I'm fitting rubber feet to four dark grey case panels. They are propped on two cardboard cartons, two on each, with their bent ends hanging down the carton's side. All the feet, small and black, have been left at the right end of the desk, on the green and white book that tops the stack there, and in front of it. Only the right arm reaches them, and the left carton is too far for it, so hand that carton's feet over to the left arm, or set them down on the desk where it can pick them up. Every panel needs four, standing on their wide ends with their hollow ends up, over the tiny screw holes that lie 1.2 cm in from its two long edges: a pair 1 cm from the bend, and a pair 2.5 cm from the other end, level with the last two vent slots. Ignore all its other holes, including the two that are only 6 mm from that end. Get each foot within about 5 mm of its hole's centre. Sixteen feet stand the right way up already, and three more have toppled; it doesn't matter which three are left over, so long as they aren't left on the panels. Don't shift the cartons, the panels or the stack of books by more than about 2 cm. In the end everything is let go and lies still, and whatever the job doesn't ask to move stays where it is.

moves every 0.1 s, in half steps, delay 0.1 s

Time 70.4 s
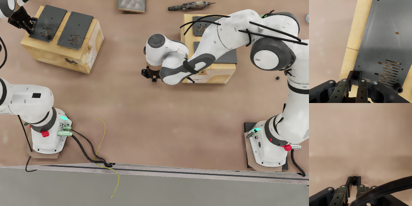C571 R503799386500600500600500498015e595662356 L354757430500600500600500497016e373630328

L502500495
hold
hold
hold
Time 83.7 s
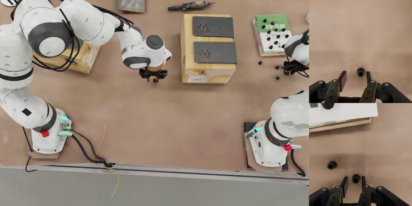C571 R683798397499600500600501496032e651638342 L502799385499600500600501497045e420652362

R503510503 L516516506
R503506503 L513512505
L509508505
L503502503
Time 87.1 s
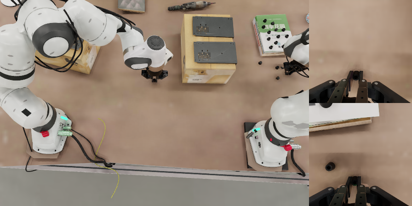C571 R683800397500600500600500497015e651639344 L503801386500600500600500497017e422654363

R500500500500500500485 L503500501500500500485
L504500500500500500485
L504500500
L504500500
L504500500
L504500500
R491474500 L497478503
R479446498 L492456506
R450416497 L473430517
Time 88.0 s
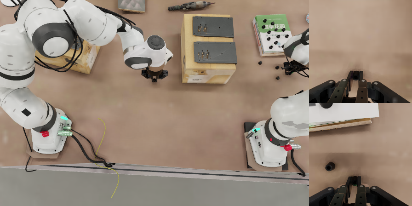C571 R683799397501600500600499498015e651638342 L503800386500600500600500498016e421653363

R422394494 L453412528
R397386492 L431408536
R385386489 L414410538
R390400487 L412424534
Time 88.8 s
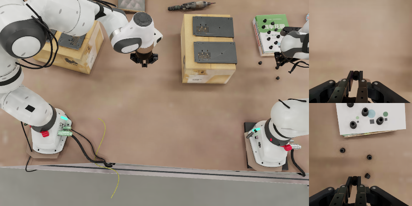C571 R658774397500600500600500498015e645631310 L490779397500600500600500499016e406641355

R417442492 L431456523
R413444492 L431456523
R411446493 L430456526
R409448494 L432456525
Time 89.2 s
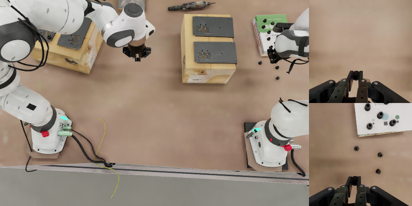C571 R647766396501600501600499498015e644632300 L482772402500600499600500498016e401637350

R407448494 L430458526
R405448495 L429458528
R404448498 L429460528
R403448501 L428460531
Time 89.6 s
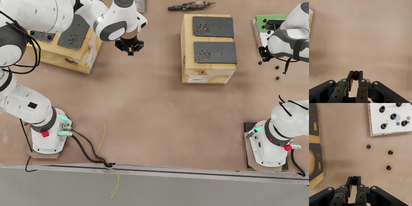C571 R634760395501600501600499498015e644633293 L473766406500600499600500498016e396634344

R402450501 L427462532
R402452503 L428464531
R398454503 L427464532
R396456504 L427464534
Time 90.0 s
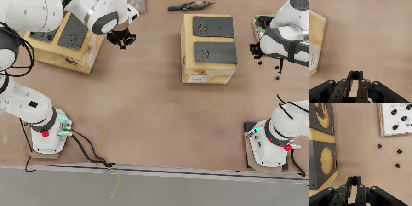C571 R621754395501600502600499498015e644634290 L464760412499600499600501498016e392632339

R396458504 L429466533
R393462503495500503490 L429468533
R391466502495500503490 L429470533
R391470502492500502490 L428472531
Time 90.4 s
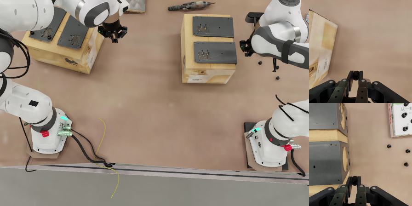C571 R608748395501600503600499497015e644634289 L455755417499600500600501498016e389631335

R387476504492500502490 L429472533
R384480505490500502490 L429474533
R384484505490500502490 L429474533
R381490504488500503490 L429476533
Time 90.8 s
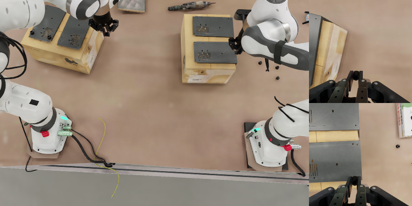C571 R595744395501600505600499497015e643634292 L445750423499600500600501498016e387631333

R377494502488500503490 L430478534
R379496501488500503490 L432478534
R377500500488500503490 L431480536
R376502498488500503490 L432480538
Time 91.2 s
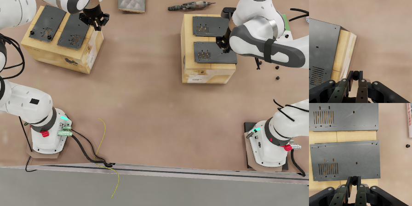C571 R581742396501600505600499497015e640632297 L435747428499600500600501498016e385630331

R377506495488500503490 L433482540
R374510494488500503490 L432482543
R373514492490500502490 L432484544
R376516493489498501490 L432486544
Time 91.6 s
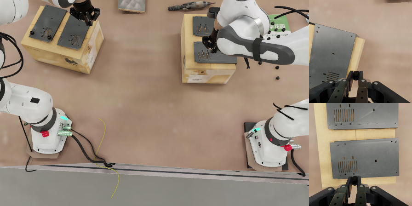C571 R567741395501600504600499497015e636632304 L426744433500600500600500498016e383630331

R376520493491498500490 L431488547
R377524495492498502490 L428492549
R378526494492498502490 L428494549
R378530494492498502490 L427498551
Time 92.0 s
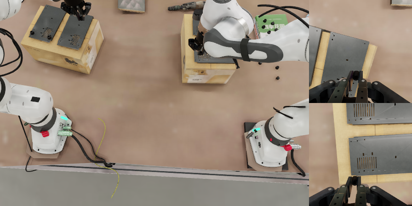C571 R552743393501600503600499497015e631632312 L416742438501600500600499499016e382630331

R376534493493498503490 L426502554
R376538493493500503490 L427506556
R377546491493500503490 L425510557497504503490
R379552490491500504490 L423512558497504503490
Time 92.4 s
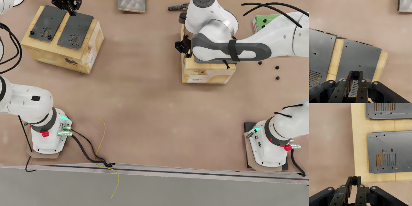C571 R539746391502600504600498497015e626633321 L407740443502600500600498499016e381630333

R380554489491498504490 L423514558498504505490
R385564489491498504490 L421516558498504505490
R387570488493500503490 L421516558498504505490
R391574489493500503490 L423516558498504505490
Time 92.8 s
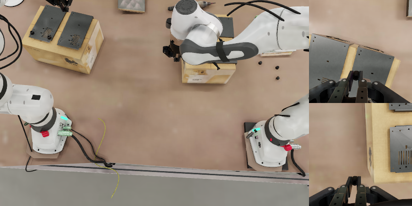C571 R526752389502600503600498497015e620636331 L397740449502600500600498499016e380631338

R397584488491500504490 L421520558498504505490
R405590489491500504490 L421522558497504503490
R412594490491500504490 L422524556497504503490
R422600494493500503490 L420528557497504503490
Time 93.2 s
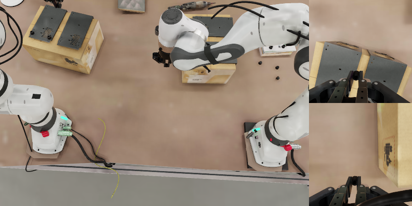C571 R516762387502600503600498497015e613642340 L387741456502600500600498499016e379632343

R430604492493500503490 L422532556498504505490
R436606494493500503490 L424534555
R445610495493500503490 L427544556
R450606497495502503490 L430548554
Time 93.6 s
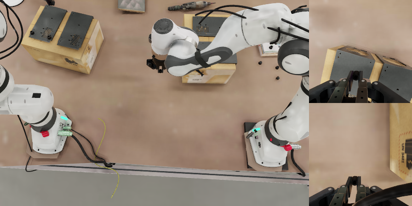C571 R509775386502600502600499498015e606648347 L378744461502600499600498499016e378633349

R457598498495502503490 L438550551
R462584498 L445548547
R466572498 L455546541
R469560499 L466542536
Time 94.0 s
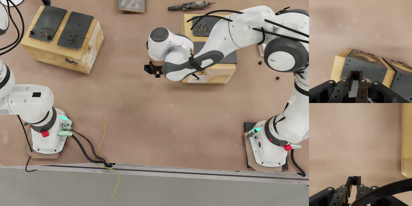C571 R507787386502600502600498498015e600654352 L371749465501600498600499499016e377635355

R473552499 L470538531
R475546498 L475534527
R475542498 L474532525
R477538497 L475530522
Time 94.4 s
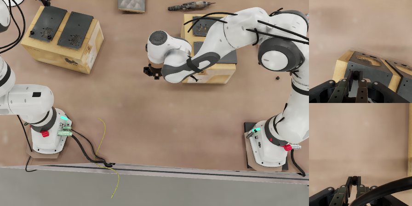C571 R506792386501600501600499497015e598658354 L369752467501600498600499498016e376637358

R477538497 L475530522
R479538498 L477530522
R479538498 L479530521
R479532498 L481526520
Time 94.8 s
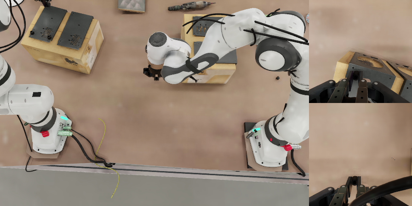C571 R506795386501600501600499498015e597659354 L368754467501600498600499498016e376637359

R479528498 L481522520
R479522497 L482518517
R479520498 L482516517
R481520498 L482516517
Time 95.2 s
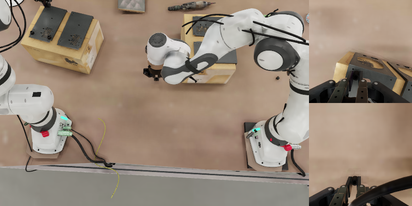C571 R505796386501600501600499497015e596660355 L368755467501600498600499498016e376638360

R483520497 L482516517
R488516497 L483514515
R493508499 L487512510
L493506508
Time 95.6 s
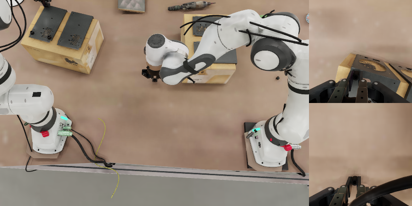C571 R503799385501600500600499497015e595662356 L367757469500600499600500497016e376638361

R500496500 L497500503
R502494499
R504496498
R505496496
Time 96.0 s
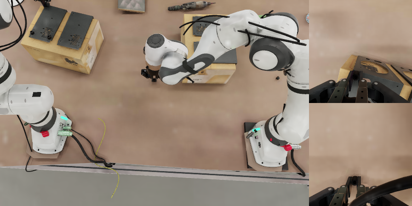C571 R502799386500600500600500497015e594663356 L366758470500600499600500497016e376639362

R505496496 L503498497
R505496496 L503498497
R505496497 L503498497
R505496497 L503498497
R505496497 L503500497
R505496497 L503498497
R505496497 L503498497
R505496497 L503498497
R505498497 L503500497
R504498498 L503500497
L503500497
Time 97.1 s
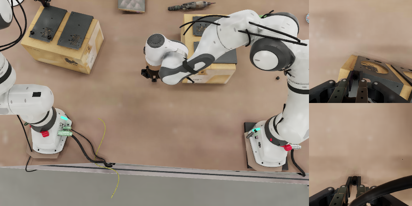C571 R503799385500600500600500497015e594663356 L366757470499600499600501497016e376639362

L501500497
hold
hold
R501500502500500500529 L500500496499500498528
R501500502500500500529 L500500496499500498528
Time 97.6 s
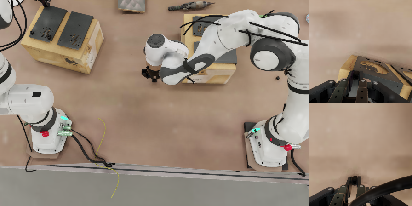C571 R503798385500600500600500497015e594662356 L366757470499600499600501497016e376639362

R501500502500500500528 L500498496499500498528
R501500502500500500520 L501498497499500498518
R500500500500500500512 L499498498502500499508
hold
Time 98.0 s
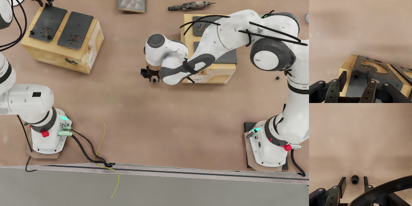C571 R503798385500600500600500497042e594662356 L366758470500600499600500497044e376639362

hold
hold
hold
hold
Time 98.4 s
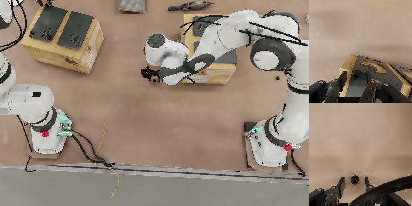C571 R503798385500600500600500497043e594662356 L366757470500600499600500497044e376639362

hold
hold
hold
R501474502500498500489 L507480501
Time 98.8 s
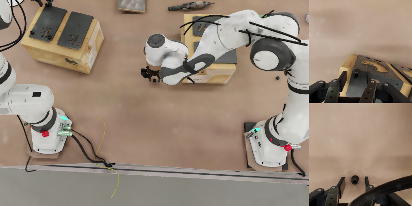C571 R503798385500600500600500497043e595662356 L366757469500600499600500497044e376638361

R503446501500498500489 L514458496
R510408502500498500491 L538440482
R518378501 L560428468
R527374501 L576438454
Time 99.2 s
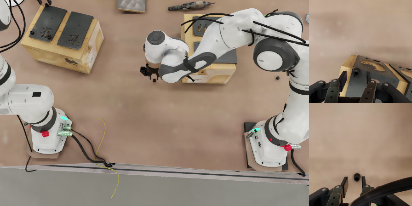C571 R502792386499600500600501496032e597659354 L367752469500600501600500496044e376637358

R537380503 L582450449
R541402503 L573466449496496500500
R548414504 L570478450494496501500
R553420506 L568484451494496501500
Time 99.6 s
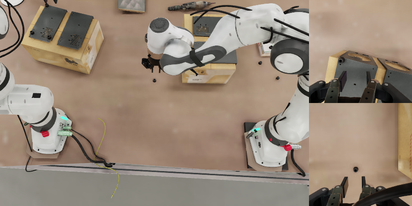C571 R505774387499600501600501496032e604650348 L378745464501600502600499495044e378634351

R552426507 L567488454496496502500
R560426510 L569490453496496502500
R567428511 L570490452496496502500
R569434510 L568490456
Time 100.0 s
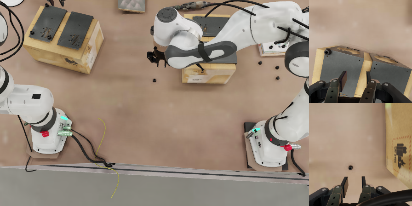C571 R512762389499600500600501496032e610644343 L388743458501600501600499495044e379632346

R578440512 L569490455
R584444514 L571492454
R583450512 L568494456498494501500
R588456514 L569494455
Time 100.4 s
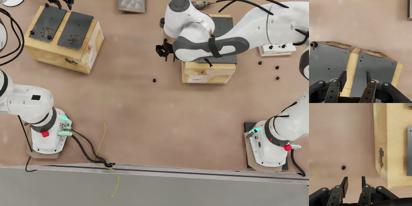C571 R522754392499600500600501496032e617638336 L398743452500600500600500495044e381632341

R593462515 L571496454
R591468515 L568496457
R594472518 L571498458
R596474517 L574500459
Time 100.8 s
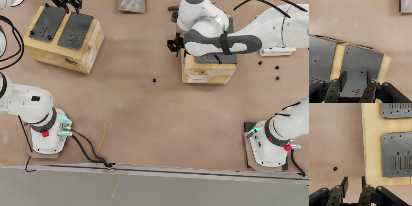C571 R534748394499600499600501496032e623635328 L408743446500600500600500495044e382631338

R593478516 L570502461
R595480516 L573504462
R598484517 L573506462
R594486514 L570506466
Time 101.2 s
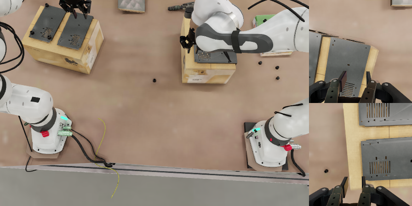C571 R547745397499600500600501496032e628633321 L418743440500600499600500495044e383631335

R597488515 L572508465
R598490512 L574510464
R594490512 L572510465
R595492511 L574512464
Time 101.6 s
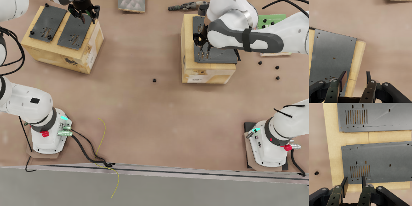C571 R561744399499600500600501496032e632632314 L427745434500600499600500495044e384631333

R595494511 L574514464
R591496511 L570514466
R595500509 L572516465
R596502508 L574520464
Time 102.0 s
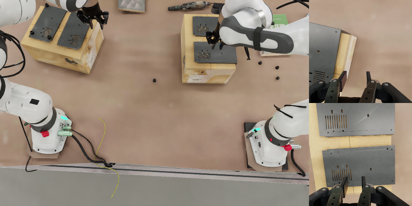C571 R575744401499600500600501496032e636631308 L437748428500600499600500495044e385631333

R592502508 L571520467
R592504508 L574524466
R595508509 L577528467
R590508509 L576530469
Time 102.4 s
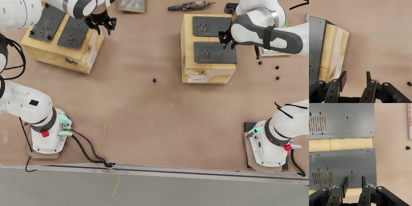C571 R588745402499600499600501496032e638632304 L445750422500600500600500495044e386631332

R594514512 L576534469
R594516514 L578536468
R591518515505496496500 L574536470
R594522518505496496500 L575536467
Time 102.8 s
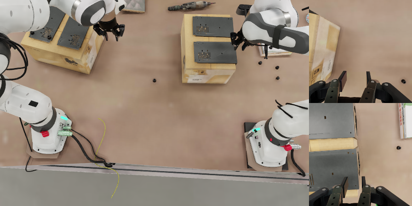C571 R601747402498600497600502495032e640632301 L454754417500600500600500496044e388631334

R597524519506496495500 L575538467
R592526519506496495500 L573536471
R595528520506496495500 L574538470
R597532519506494495500 L575538472
